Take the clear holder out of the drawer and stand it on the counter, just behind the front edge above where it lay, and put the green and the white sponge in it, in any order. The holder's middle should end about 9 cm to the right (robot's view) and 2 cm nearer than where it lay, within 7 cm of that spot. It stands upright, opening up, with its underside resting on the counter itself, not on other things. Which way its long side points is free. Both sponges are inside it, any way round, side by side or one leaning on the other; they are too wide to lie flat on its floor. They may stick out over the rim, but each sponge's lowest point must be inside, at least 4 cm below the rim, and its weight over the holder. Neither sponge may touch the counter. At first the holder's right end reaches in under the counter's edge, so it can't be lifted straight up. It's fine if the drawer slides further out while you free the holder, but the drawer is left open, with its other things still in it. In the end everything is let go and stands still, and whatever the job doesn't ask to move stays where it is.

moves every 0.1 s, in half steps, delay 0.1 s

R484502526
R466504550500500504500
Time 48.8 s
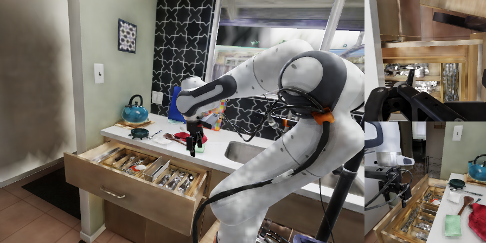C516 R528598451520598503459512410087e573501350

R451506574
R457508562
R453510568496500506500
R449510576496498506500
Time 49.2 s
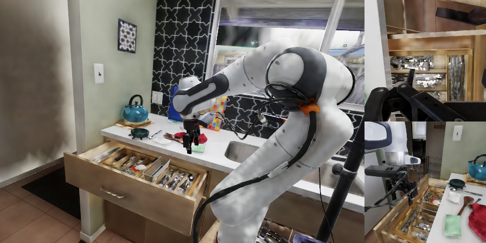C516 R523598458520598504458512410087e569500355

R443506586496498508500
R455504568496498506500
R453506572496498506500
R449506576496496506500
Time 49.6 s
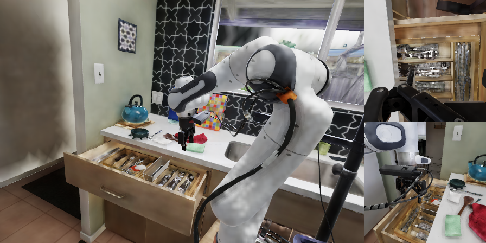C516 R517599467517598503457510410087e561498365

R441506587498496508500
R455506568498496506500
R453508572498496506500
R449508578498496506500
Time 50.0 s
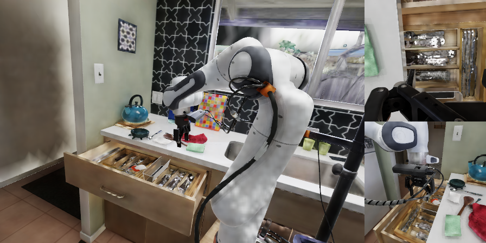C516 R511600477515599502457509410087e554498373

R443506588498498508500
R455504570498498506500
R453508574498496506500
R451508578498496506500
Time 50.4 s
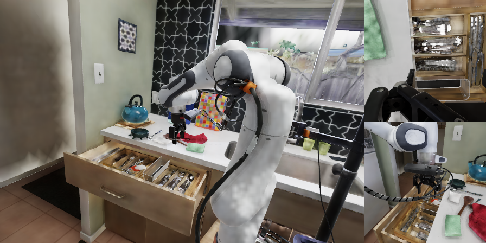C516 R505601486512599502457507410087e546500381

R445506588498496508500
R457504570
R457506572
R455506574498498504500
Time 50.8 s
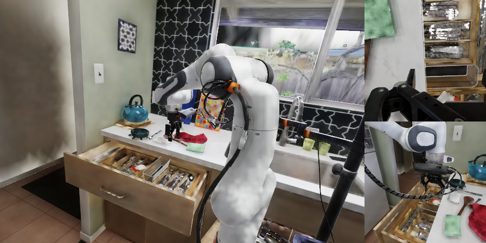C516 R498602496509600502457506410087e539503389

R449506584496498506500
R463504566496498504500
R463506570496496504500
R459506574496496504500
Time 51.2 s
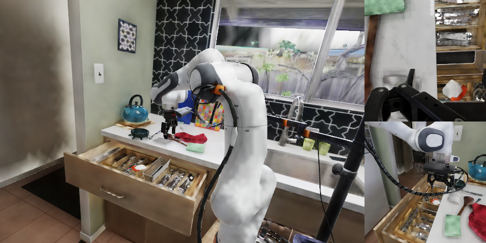C516 R491603505507600502457505410087e532508396

R451504584496496506500
R463504566496496504500
R459506570496496504500
R455508574496496506500
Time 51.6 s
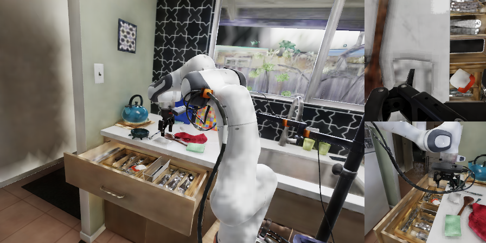C516 R486604515506600502457505410087e527514404

R449506578496496508500
R459506566496496506500
R463506562496496506500
R466506554496496504500
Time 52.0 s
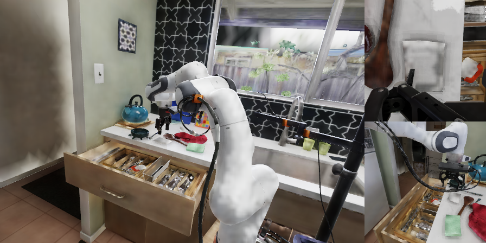C516 R480605524504600502457503410087e522521412

R468502550496496506500
R472502544496496506500
R476502538496496506500
R480502532496496504500
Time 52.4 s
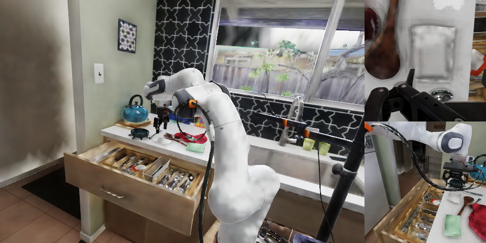C516 R476605530503600501457502410087e520528418

R480500528496496504500
R482500524498496504500
R482500524498498504500
R484500522498498506500
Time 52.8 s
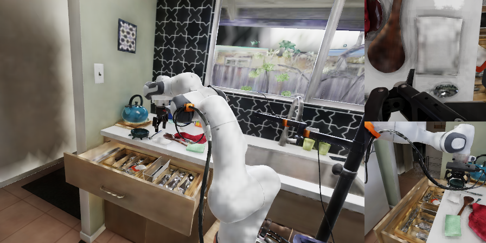C516 R474606534502600501458502409087e519534422

R488500516496498506500
R492500512496498504500
R494500506
R494500504
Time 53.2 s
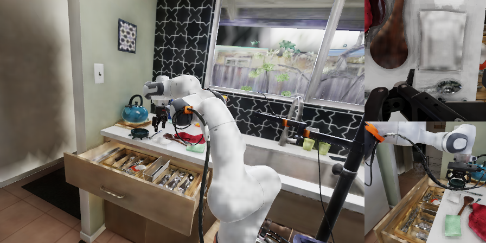C516 R473606535502600501458502409087e519537424

R494500502
R496498500
hold
hold
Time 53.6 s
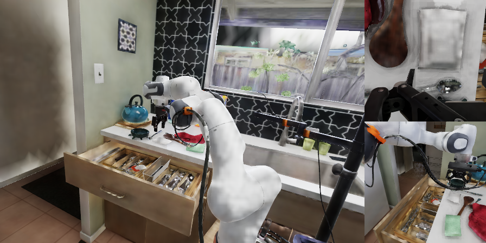C516 R473606536501600500458501409087e519538425

hold
hold
hold
hold
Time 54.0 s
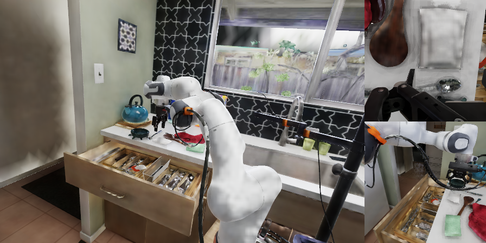C516 R472606536500600500458500409087e519539425

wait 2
R500530500
R500560500
R500580502
R500592502
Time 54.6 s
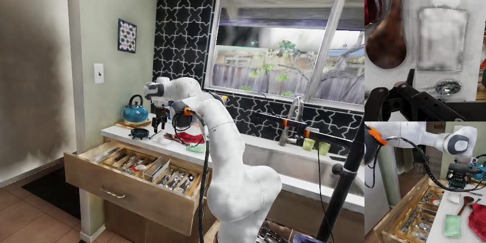C516 R472611536501600498459499409087e519540426

R500590502
R500572500
R498554498
R498530498
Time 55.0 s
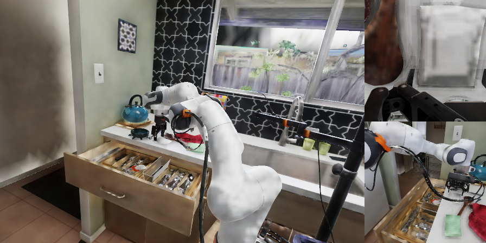C516 R473623536501600498459499409087e518542427

R498514498
R498504498
hold
R498500496502498502460
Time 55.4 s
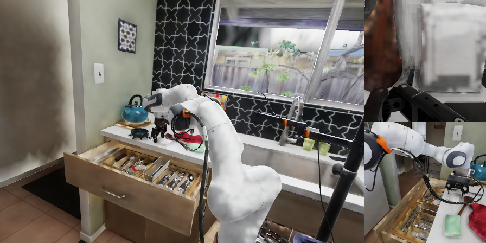C516 R472626537500600499458499409087e517542427

R500498492502498500460
R502494492500500500460
R502500492500500500460
R504502496500500500460
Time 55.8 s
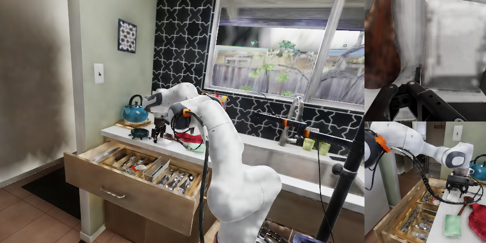C516 R472625536500600500459500409073e517541426

R504502498500500500460
R504502500500500498460
hold
hold
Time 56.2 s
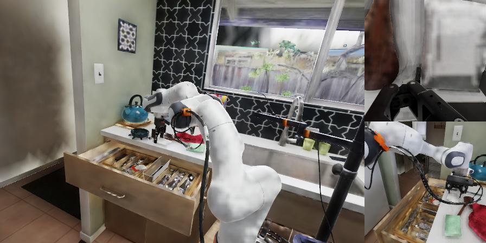C516 R472625536499600500459500409072e518540425

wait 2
R510456498500512498490
R518408496500524498490
R542388482500538500490
R560382467500548500490
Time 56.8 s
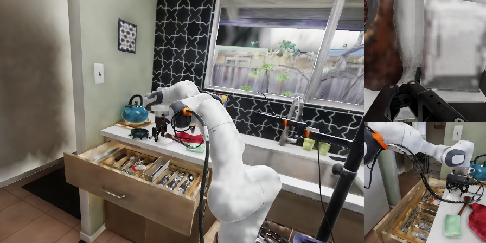C516 R474621536500600500455501411072e518538424

R576416453498550500490
R583454439496550500490
R577480437496544500490
R575494439498542500490
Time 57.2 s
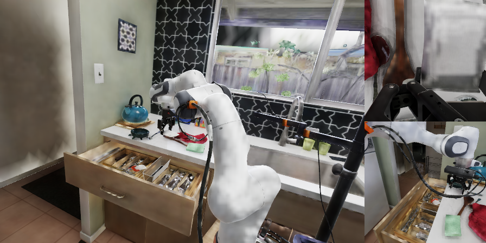C516 R485609532500600500436500423072e522528418

R576496441500542502490
R572494445502540500490
R574490445502542500490
R576486445504542500490
